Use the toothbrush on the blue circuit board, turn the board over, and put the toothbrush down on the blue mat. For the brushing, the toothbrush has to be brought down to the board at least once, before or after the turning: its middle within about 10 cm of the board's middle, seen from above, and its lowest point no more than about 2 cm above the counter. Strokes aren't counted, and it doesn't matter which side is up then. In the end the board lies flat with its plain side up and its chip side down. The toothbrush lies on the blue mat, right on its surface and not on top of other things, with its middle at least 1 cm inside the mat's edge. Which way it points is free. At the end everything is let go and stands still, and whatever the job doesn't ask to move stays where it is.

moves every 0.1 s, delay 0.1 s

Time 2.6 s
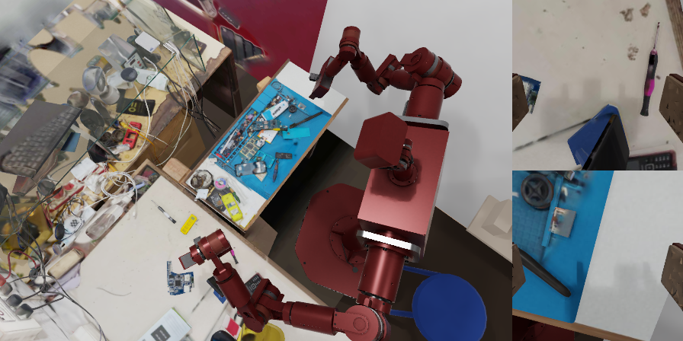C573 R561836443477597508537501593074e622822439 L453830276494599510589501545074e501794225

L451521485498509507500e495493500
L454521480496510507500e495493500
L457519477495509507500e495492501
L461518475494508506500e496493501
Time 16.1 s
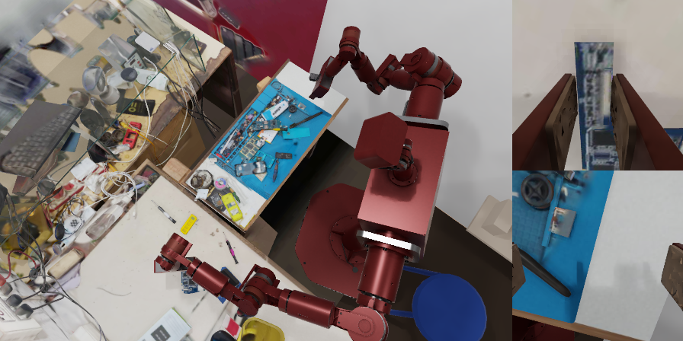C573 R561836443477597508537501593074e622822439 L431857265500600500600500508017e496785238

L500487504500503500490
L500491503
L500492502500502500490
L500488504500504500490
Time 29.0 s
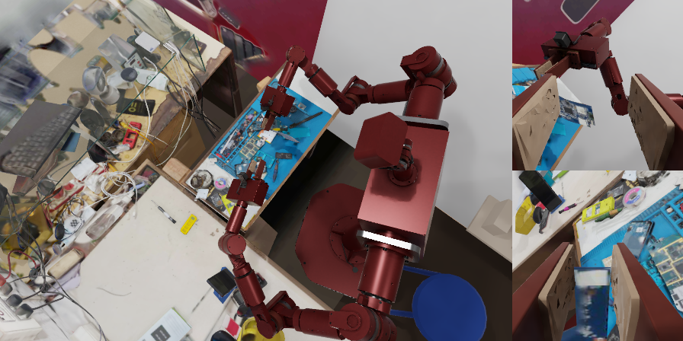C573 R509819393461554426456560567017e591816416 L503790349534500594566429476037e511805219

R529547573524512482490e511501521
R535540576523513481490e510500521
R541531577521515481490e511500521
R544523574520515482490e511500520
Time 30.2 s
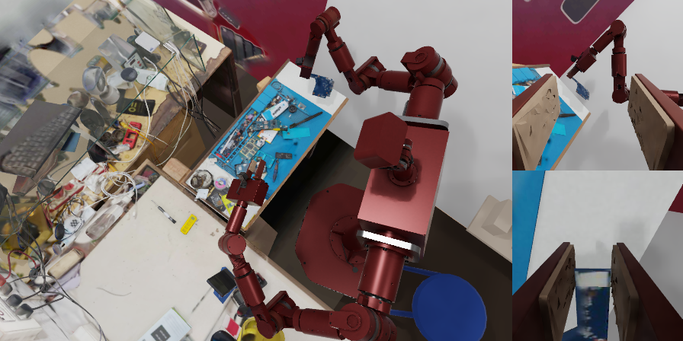C573 R555844466499600499529501596017e602816437 L503790349534500594566429476037e511805219

hold
hold
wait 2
R500506500
R500512500
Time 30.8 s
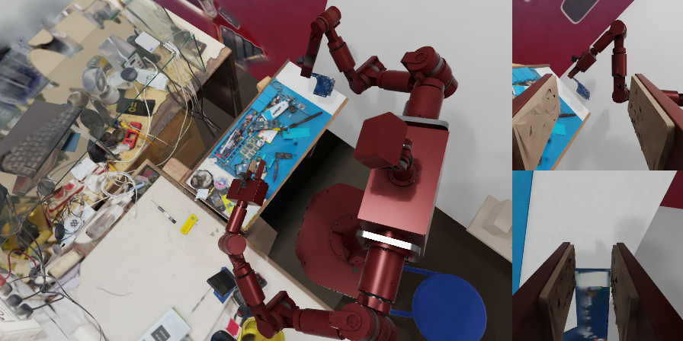C573 R556844467500600500530500595017e603816437 L503790349534500594566429476037e511805219

R500513500
R500509500
R500509500
R500510500
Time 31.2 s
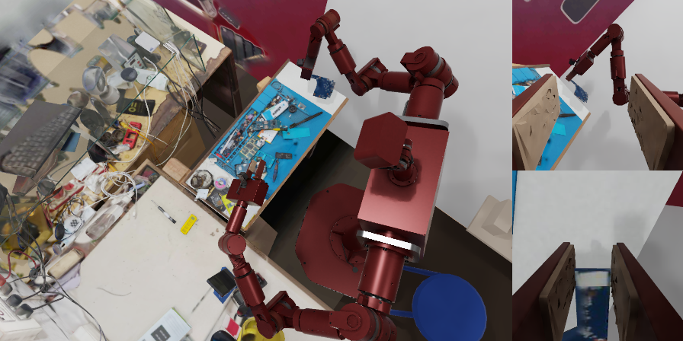C573 R556849467500600500531500595017e605817436 L503790349534500594566429476037e511805219

R500510500
R500509500
R500508500
R500507500
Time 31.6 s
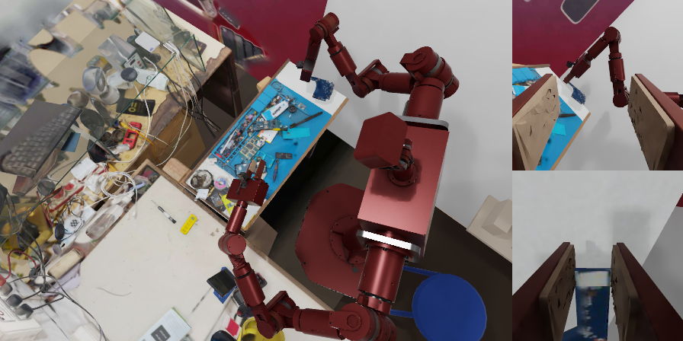C573 R556853468500600500531500595017e606819435 L503790349534500594566429476037e511805219

R500506500
R500506499
R500505499
R500505500
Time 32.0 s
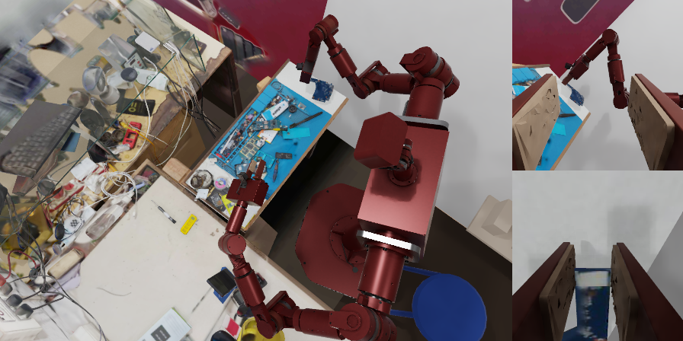C573 R556856467500600500531500595017e607819434 L503790349534500594566429476037e511805219

R500504500
R500504500
R500503500
R500503500
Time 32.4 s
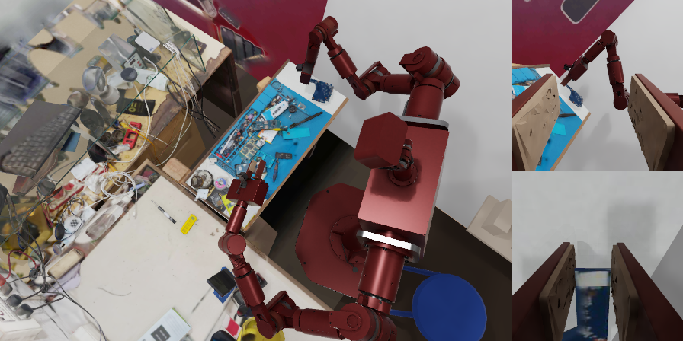C573 R556857468501600500531500595017e608820433 L503790349534500594566429476037e511805219

R500502500
R500502500
R500502500
R500502500
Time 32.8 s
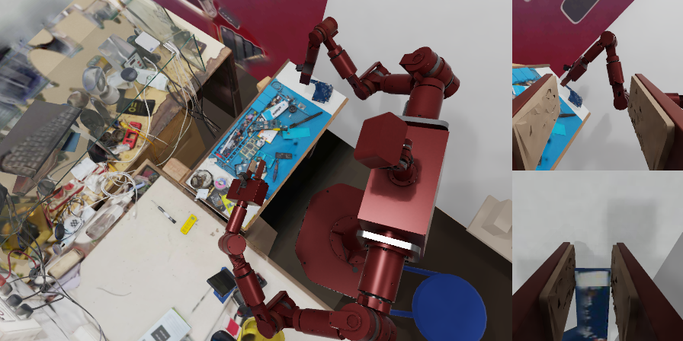C573 R556858468501600500531500595017e608820433 L503790349534500594566429476037e511805219

R500503500
R500503500
R500502500
R500502500
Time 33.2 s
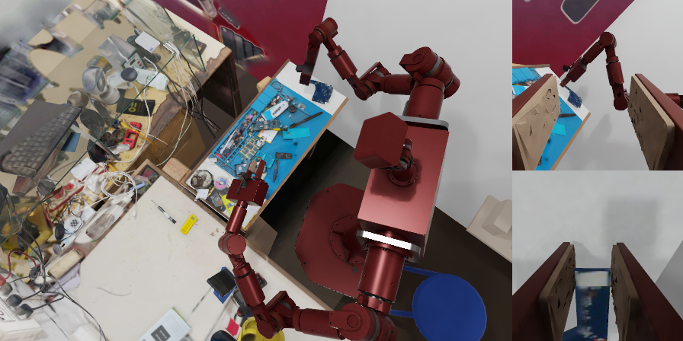C573 R556859468501600500531500595017e609820433 L503790349534500594566429476037e511805219

R499502500
R500502500
R500502500
R500503499
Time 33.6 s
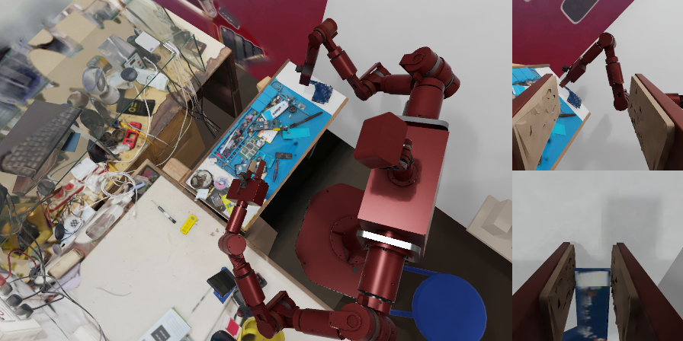C573 R556860468501600500531500595017e609820433 L503790349534500594566429476037e511805219

hold
hold
hold
hold
R500500500500499500514
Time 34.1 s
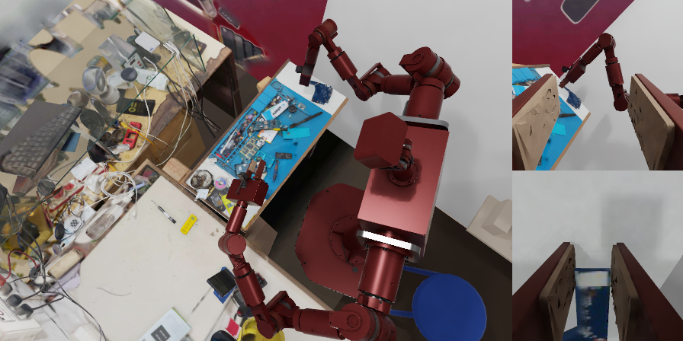C573 R556861467501600500531500595017e609821432 L503790349534500594566429476037e511805219

R500500500500499500512
hold
hold
hold
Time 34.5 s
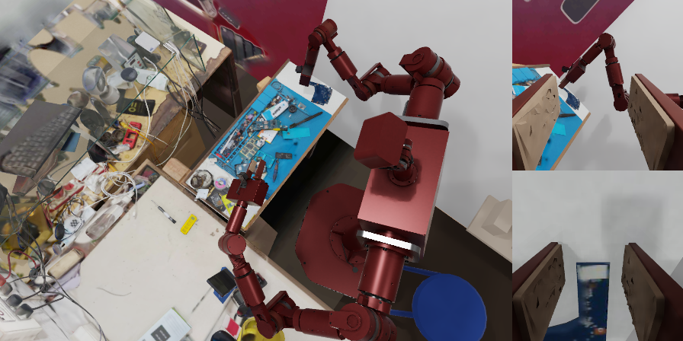C573 R556861467500600500530500595029e609821432 L503790349534500594566429476037e511805219

hold
R500494500
R500488500
R500490501
R500490500
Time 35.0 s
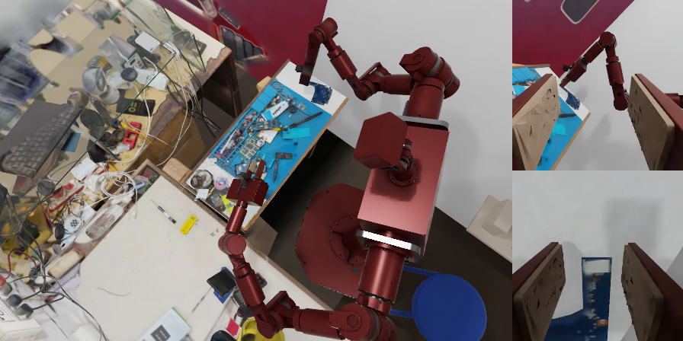C573 R556858467500600500530500595029e608820433 L503790349534500594566429476037e511805219

R500488500
R499487501
R499486501
R500486500
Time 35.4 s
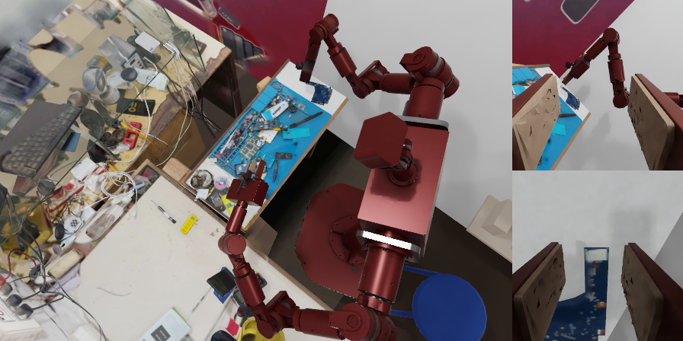C573 R556853467500600499530501595029e607819434 L503790349534500594566429476037e511805219

R500490500
R500496500
hold
hold
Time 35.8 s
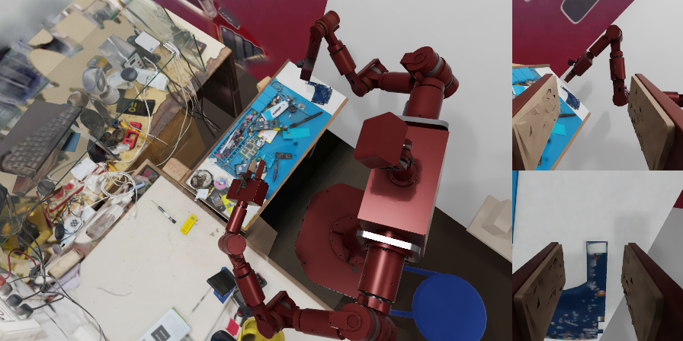C573 R556850467500600499530501595029e605818435 L503790349534500594566429476037e511805219

hold
R499500491500496500500e501502497
R499500467500483500500e504508487
R502499438501469499500e508513476
R507499419501461499500e512516469
R512499414499459500500e513515468
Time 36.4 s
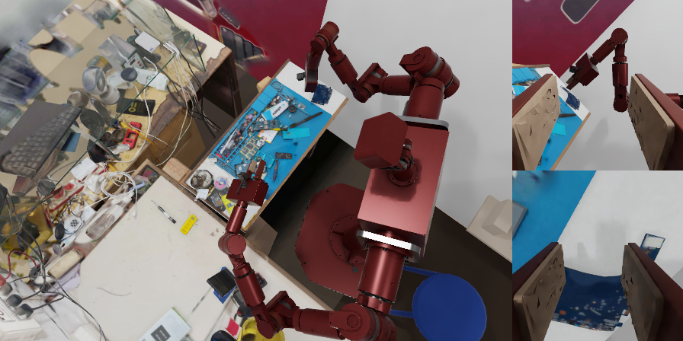C573 R556849449500600501498499600029e608821429 L503790349534500594566429476037e511805219

R516498427498465500500e512512473
R513498452499477500500e508507482
R505499482500491500500e503503493
R501500496
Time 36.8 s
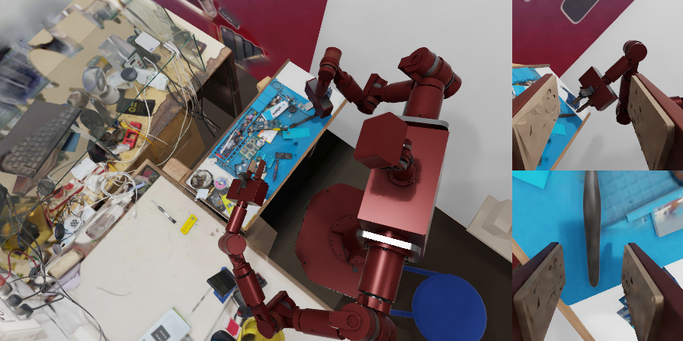C573 R562848423500600500455500589029e612826419 L503790349534500594566429476037e511805219

hold
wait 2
R498505500
R496509499
R495510498
